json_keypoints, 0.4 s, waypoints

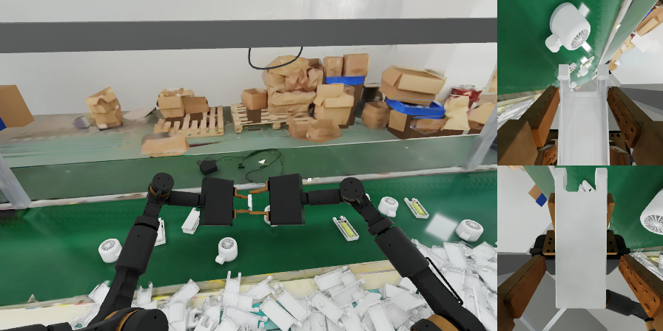R 603 -5 169, 25 92 -31, -76 -1 -65, 55. L 635 19 132, 32 -87 -38, 76 0 65, 36. Base. Camera 54 1 654, 84 1 -54, 1 -100 -1
{"right": {"points": [574.0, -114.9, 206.6, 632.2, -4.1, 193.9, 574.7, -5.1, 145.0]}, "left": {"points": [596.7, 123.1, 178.6, 656.6, 19.1, 150.5, 613.8, 19.3, 114.4]}, "base": [0.0, 0.0, 0.000]}

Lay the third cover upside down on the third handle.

{"right": {"points": [574.1, -114.5, 206.5, 621.2, -4.0, 184.3, 586.1, -4.6, 154.5]}, "left": {"points": [597.5, 122.4, 179.2, 653.1, 18.5, 147.4, 618.9, 18.6, 118.6]}, "base": [0.2, -0.2, -0.001]}
